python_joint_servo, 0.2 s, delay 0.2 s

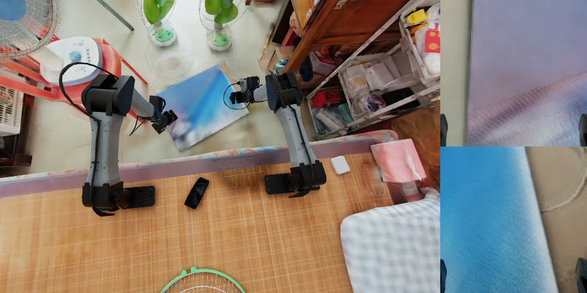R joints 6 181 110 14 -15 0, 540 -206 51, 49 30 -82, 23 -95 -21, 98. L joints -8 167 79 8 5 -43, 388 230 51, 18 -11 -98, 55 -81 19, 97. Camera 42 -13 920, 20 -6 -98, -9 -100 4
right.servo_j([0.098, 3.158, 1.915, 0.241, -0.259, -0.006])
right.gripper.move(0.098)
left.servo_j([-0.138, 2.911, 1.384, 0.148, 0.087, -0.747])
left.gripper.move(0.097)

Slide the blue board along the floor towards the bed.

right.servo_j([0.096, 3.250, 2.001, 0.239, -0.259, -0.008])
left.servo_j([-0.127, 2.979, 1.432, 0.179, 0.090, -0.736])
left.gripper.move(0.098)
